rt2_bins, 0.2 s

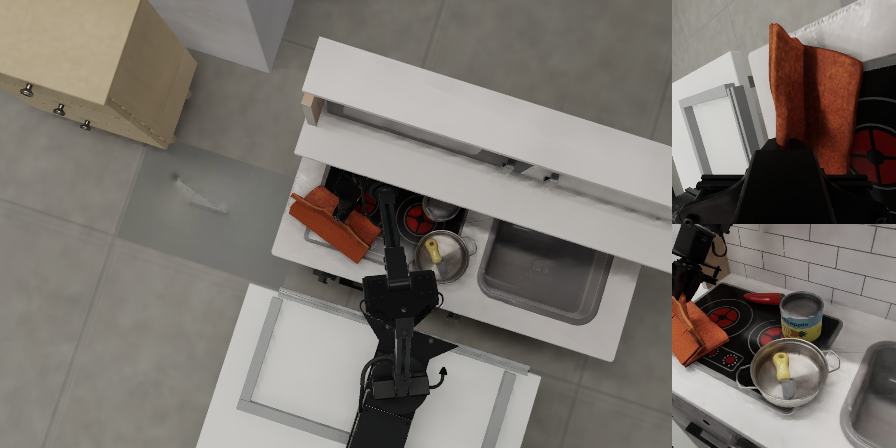R 246 181 78, -62 19 -76, 73 -23 -65, 9. Camera 137 155 1419, 7 2 -100, 31 -95 0

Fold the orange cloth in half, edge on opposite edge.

0 134 126 123 128 130 128 255
